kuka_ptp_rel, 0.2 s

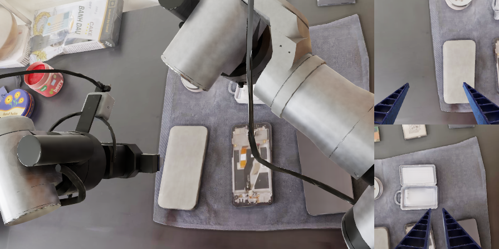R joints -51 -23 37 -85 -28 92 -35, 461 -109 91, 34 -5 -94, -13 -99 0, 22. L joints -33 48 -48 -126 31 90 26, 325 150 86, 36 -3 -93, -9 -100 0, 97. Camera 134 -217 709, 35 37 -86, 7 -93 -37

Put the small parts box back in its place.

R: PTP_REL {A1 -0.53, A2 -0.98, A3 1.25, A4 -0.15, A5 -1.22, A6 -0.52, A7 1.14}
R: GRIP(22.6)
L: GRIP(97.8)
